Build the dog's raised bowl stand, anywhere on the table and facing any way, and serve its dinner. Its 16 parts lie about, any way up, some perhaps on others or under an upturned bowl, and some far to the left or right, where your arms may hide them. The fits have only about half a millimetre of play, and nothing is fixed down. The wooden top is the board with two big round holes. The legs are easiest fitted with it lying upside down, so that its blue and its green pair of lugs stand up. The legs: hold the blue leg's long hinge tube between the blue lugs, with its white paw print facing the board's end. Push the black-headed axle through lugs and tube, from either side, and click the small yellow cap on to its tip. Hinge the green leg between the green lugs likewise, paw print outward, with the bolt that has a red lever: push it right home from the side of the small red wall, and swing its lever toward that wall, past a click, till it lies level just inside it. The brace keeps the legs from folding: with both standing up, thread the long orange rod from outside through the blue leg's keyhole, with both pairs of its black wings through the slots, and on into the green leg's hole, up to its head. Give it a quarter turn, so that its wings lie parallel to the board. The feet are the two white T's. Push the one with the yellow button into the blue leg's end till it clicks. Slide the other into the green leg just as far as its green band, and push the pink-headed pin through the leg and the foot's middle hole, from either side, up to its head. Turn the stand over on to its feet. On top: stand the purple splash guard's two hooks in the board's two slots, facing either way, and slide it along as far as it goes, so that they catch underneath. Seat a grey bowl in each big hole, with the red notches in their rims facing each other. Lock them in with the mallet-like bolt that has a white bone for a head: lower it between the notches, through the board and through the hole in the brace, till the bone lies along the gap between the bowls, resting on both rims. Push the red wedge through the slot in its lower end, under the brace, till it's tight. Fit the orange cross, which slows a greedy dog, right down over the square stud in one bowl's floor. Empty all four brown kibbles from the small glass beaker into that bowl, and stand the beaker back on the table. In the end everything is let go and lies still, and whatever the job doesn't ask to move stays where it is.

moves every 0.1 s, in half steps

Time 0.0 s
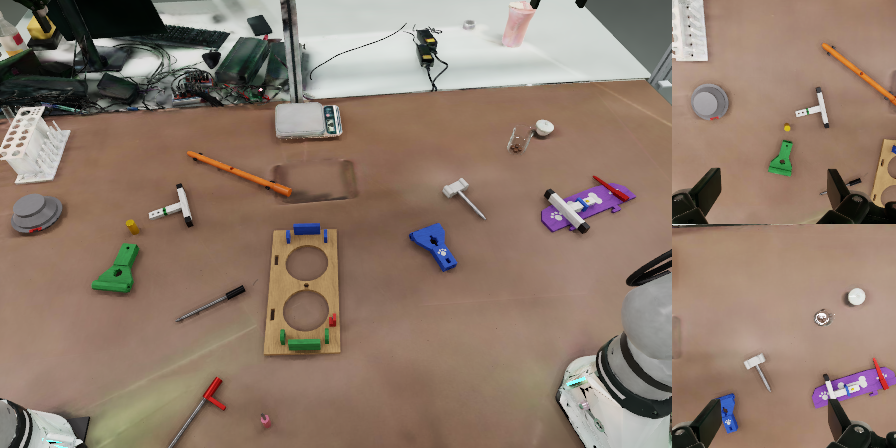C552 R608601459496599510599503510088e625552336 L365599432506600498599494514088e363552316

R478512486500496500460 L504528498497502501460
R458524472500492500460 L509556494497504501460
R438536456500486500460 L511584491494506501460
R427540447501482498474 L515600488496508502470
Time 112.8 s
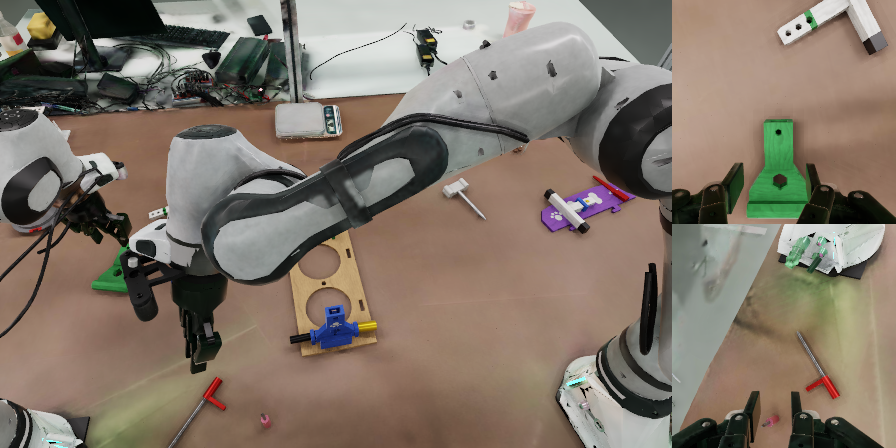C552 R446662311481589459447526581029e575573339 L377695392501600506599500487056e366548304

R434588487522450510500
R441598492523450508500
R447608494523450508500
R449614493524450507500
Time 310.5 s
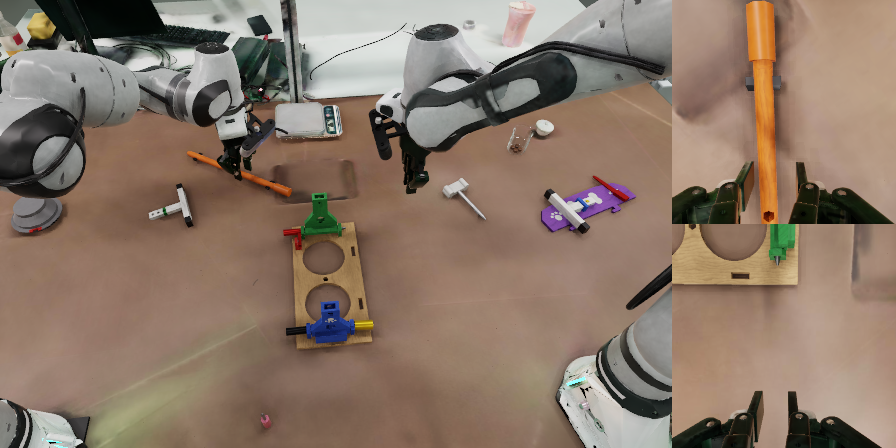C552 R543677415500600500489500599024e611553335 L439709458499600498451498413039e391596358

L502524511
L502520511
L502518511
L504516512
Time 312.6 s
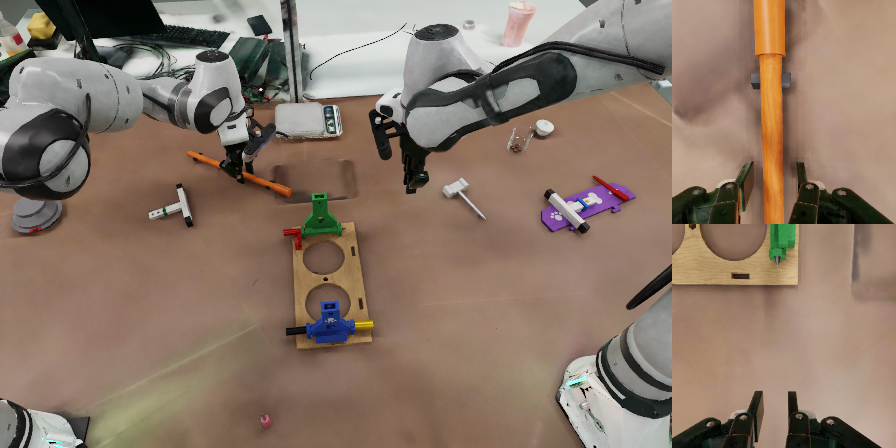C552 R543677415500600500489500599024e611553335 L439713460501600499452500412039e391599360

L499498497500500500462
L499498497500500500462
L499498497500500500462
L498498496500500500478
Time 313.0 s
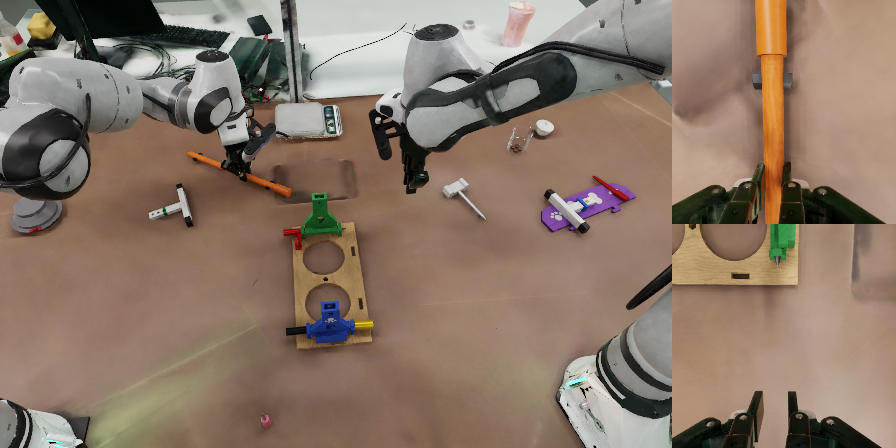C552 R543677415500600500489500599024e611553335 L439713460501600499452500412016e391599360

L498498496500500500484
L498498496500500500484
L498498496500500500484
L498498496
L499498497
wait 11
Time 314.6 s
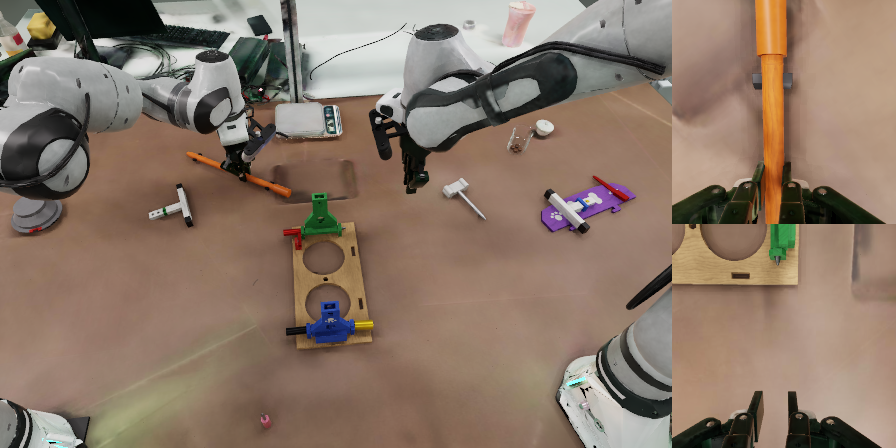C552 R543677415500600500489500599024e611553335 L439713459501600499452500412016e391599360

hold
hold
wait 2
R488496492502492497520 L499476502
R476494486503484492520 L499450502
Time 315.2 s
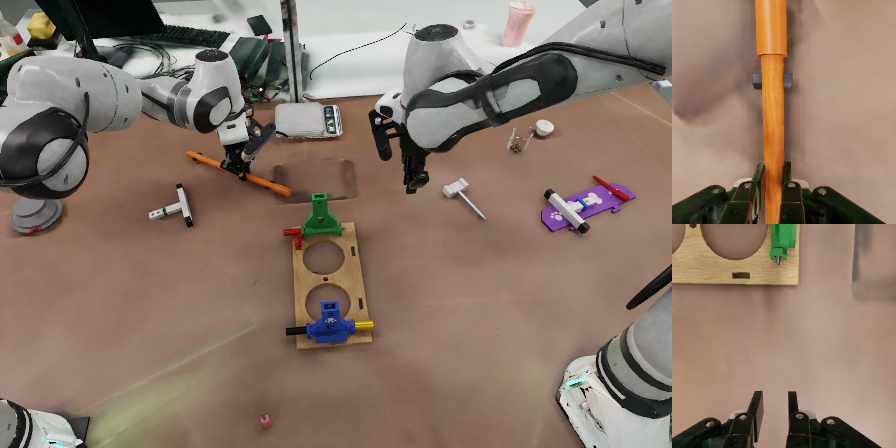C552 R542677415501600501487500599030e611553335 L439712460501600499452500412016e391598359

R466490480506476487520 L503424492499504502490
R458488477505470484507 L506406480498508503490
R458486477507472483500 L507406471495512504490
R458484480505472482500 L514414454496518507490
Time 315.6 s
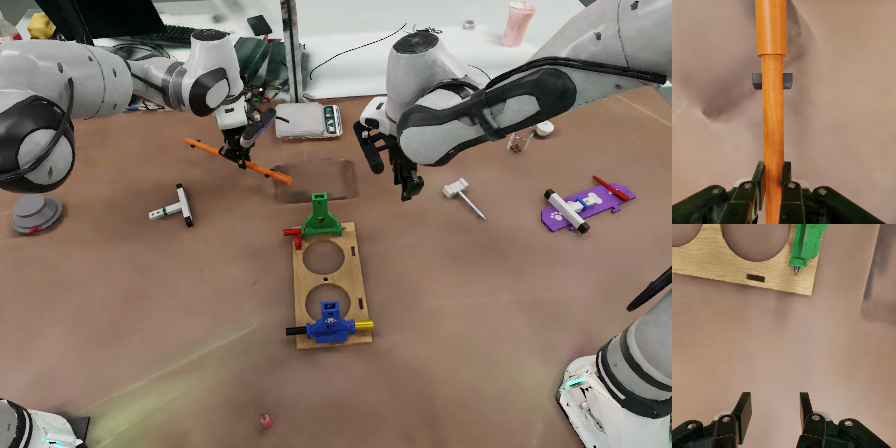C552 R538676411507600506472496596044e609553334 L441699459501600500451500413016e390591356

R461484484505472482500 L518426440496524507490
R461488486505474482500 L521438432494526508490
R462490489505472482500 L525446426494528508490
R462494489506472480500 L526448421494530508490
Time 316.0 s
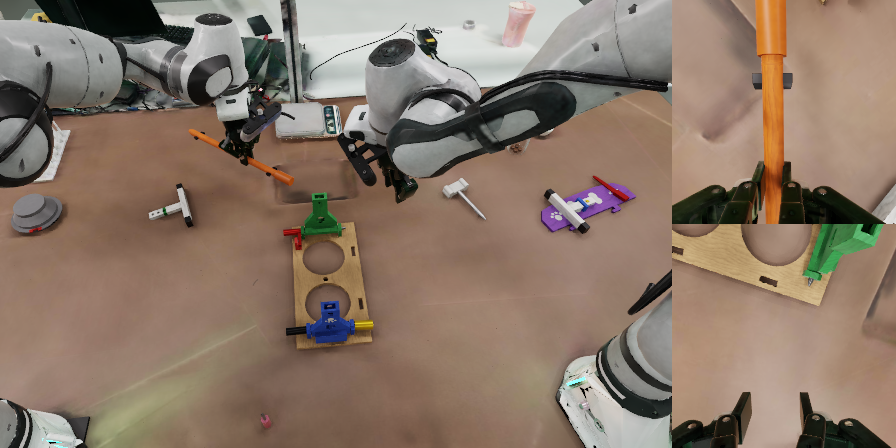C552 R533673408513598513458494590044e608553333 L446689450499600498442498418016e390583351

R461496491503472481500 L527452422494530508490
R461498491503470481500 L526452421494528508490
R457500493503470481500 L526450421494528508490
R458504494502470479500 L525452426494526508490
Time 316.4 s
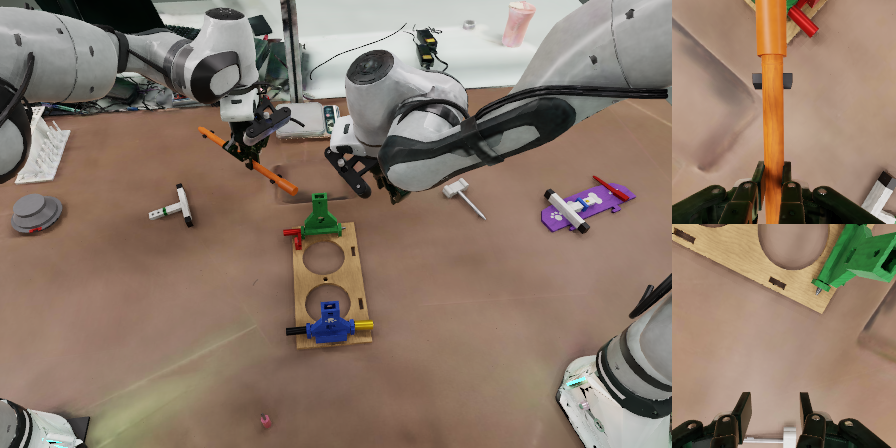C552 R529671405518596520445493583044e606553332 L452682439497600496433495426016e391576346

R455504492504464476500 L524452427497524508490
R451502491505460474500 L524454432497522508490
R447502489506456473500 L512468453498518506490
R447500486505454470500 L503480473498512506490
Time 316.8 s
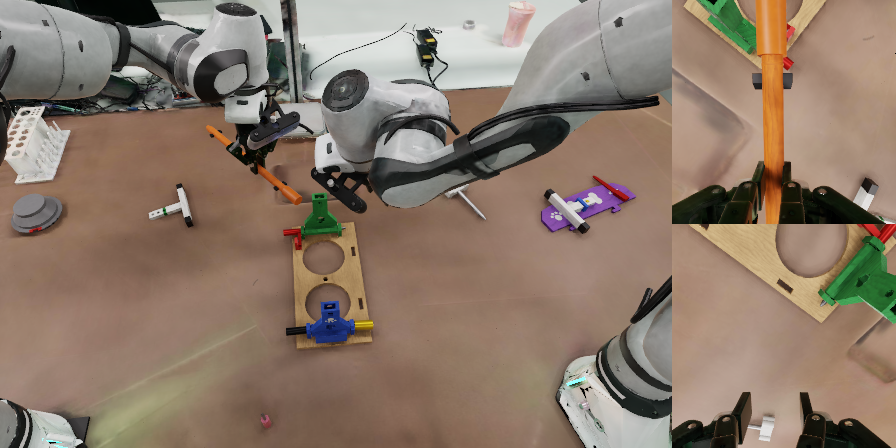C552 R524670403523592530429495570044e604554332 L456676429494600496428493431016e391571340

R448500487505454470500 L494492491498508503490
R447500489507454468500 L492498502498506503490
R449500490508454469500 L492500504499506502490
R449502490508456469500 L494500506499506502490
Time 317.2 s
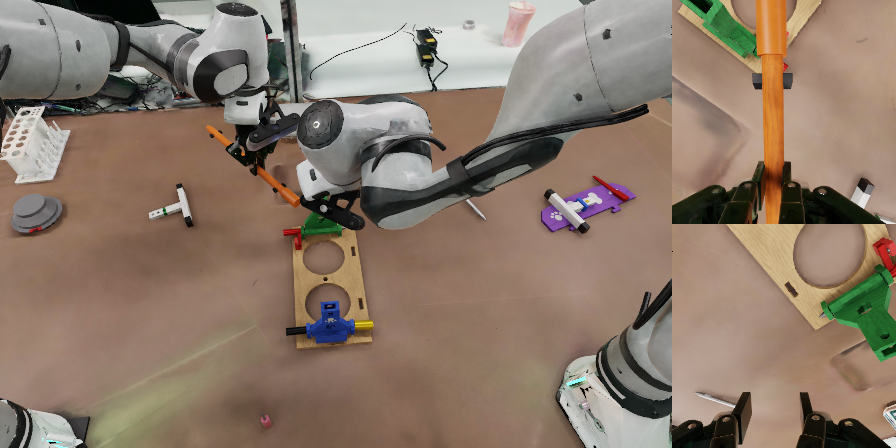C552 R519668400526587542414501551044e601555331 L456676428493600495427492432016e391570340

R450502489508456469500 L496498507
R450502489508456469500 L496498507
R450502489508456469500 L498498506
R450500489508456469500 L504498505
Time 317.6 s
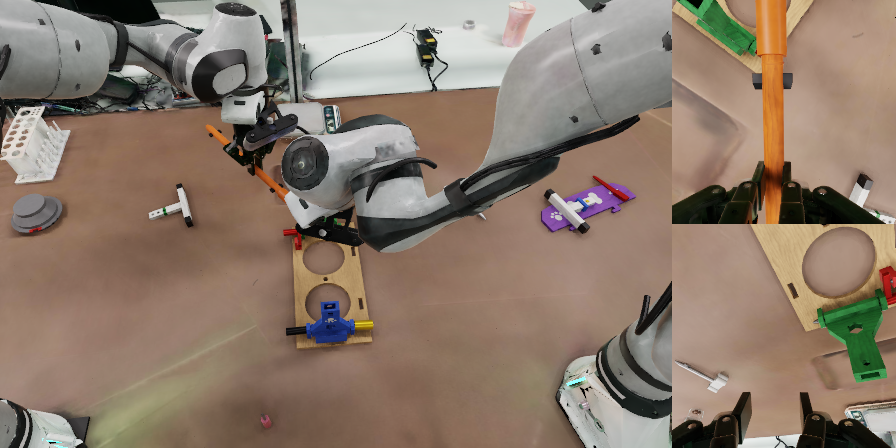C552 R513667397525580554405509531044e598556330 L455676428493600495426491433016e391570340

R450500489508456469500 L505496503
R450500489509456468500 L505496503
R450500489509456468500 L505498503
R449502486509456468500 L505500503
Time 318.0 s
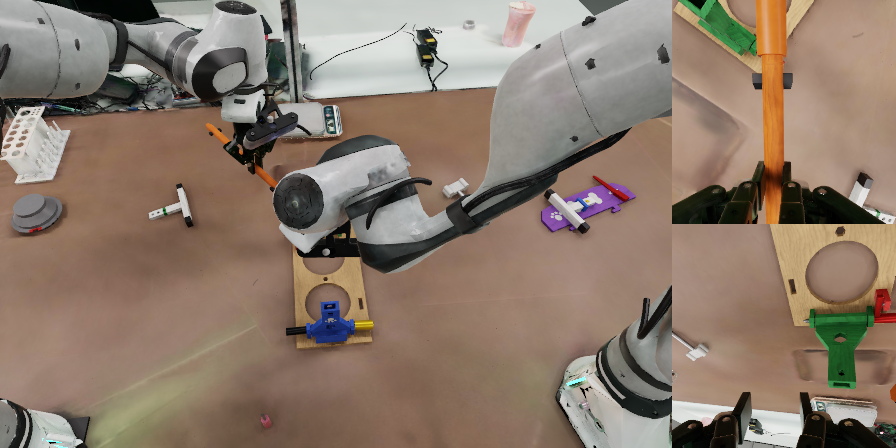C552 R507665394520573565402520509044e596556329 L455675429493600495426491433016e391570340

R449504486509456468500 L503502502
R449504486511456469500 L503504502
R452504485512456467500 L502504501
R453504484512456467500 L502504501
